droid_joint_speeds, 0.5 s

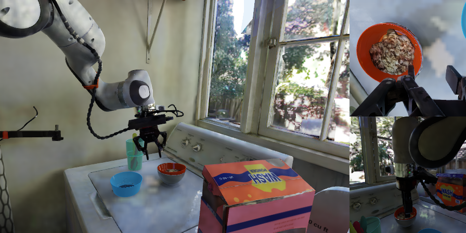R joints 3 23 19 -105 -26 134 -23, 644 207 122, 21 -12 -97, -84 49 -24, 45. Camera 258 -485 422, 56 81 -16, 83 -56 7

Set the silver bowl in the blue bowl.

[0.00, 0.00, 0.00, 0.00, 0.00, 0.00, 0.00, 0.47]
